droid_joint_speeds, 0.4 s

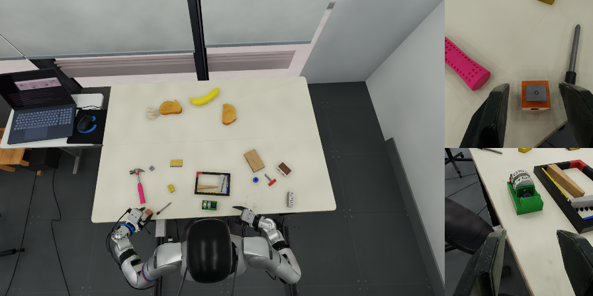R joints 27 -42 13 -13 14 -17 44, 137 -87 56, 39 85 -34, 91 -42 -1, 45. L joints 18 42 24 20 -13 -6 -67, 171 310 31, 62 -45 -64, -59 -81 0, 43. Camera 68 -35 1104, 35 -2 -94, -7 -100 0

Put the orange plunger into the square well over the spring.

[0.00, 0.00, 0.00, 0.00, 0.00, 0.00, 0.00, 0.45, 0.00, -0.01, 0.01, 0.01, 0.01, -0.01, -0.01, 0.52]
